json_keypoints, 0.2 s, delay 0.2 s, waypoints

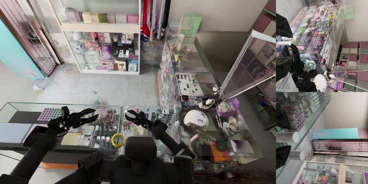R 495 125 86, 56 80 -20, 82 -57 -1, 37. L 337 302 346, 61 -71 -34, -76 -65 0, 39. Camera -108 -3 1114, 64 3 -77, 4 -100 0
{"right": {"points": [428.2, 28.5, 109.7, 472.1, 141.3, 86.0, 518.8, 108.7, 85.7]}, "left": {"points": [263.0, 388.0, 387.0, 314.0, 283.2, 345.9, 359.1, 321.8, 346.1]}}

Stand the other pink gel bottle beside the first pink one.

{"right": {"points": [409.6, -7.9, 165.0, 451.9, 105.7, 140.1, 501.3, 71.1, 139.6]}, "left": {"points": [262.7, 387.1, 386.3, 313.9, 282.4, 345.1, 359.3, 321.5, 345.5]}}
